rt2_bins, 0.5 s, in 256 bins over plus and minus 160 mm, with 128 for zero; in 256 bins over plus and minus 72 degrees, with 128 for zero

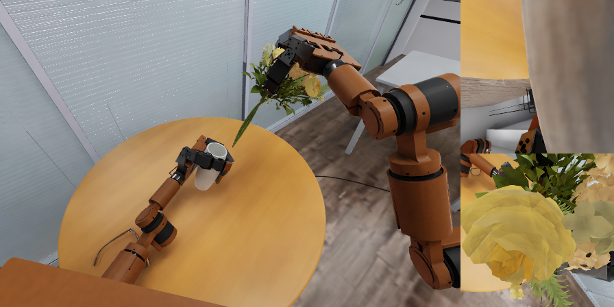R 624 4 440, -18 41 -89, -79 48 38, 11, tips -136 -58 125, -184 -127 100, -90 -98 95, -59 -113 80. L 563 112 181, -33 -91 -24, 68 -5 -74, 0, tips -133 69 119, -108 78 103, -78 97 101, -56 122 98. Base. Head 12 46. Camera 83 12 738, 69 15 -71, 19 -98 -2

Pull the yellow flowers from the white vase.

0 111 135 104 110 115 135 255 128 128 128 128 128 128 128 128 128 128 128 127 60 149 161 127 124 106 255 128 128 128 128 128 128 128 128 128 128 128 128 128 128 128 128 128
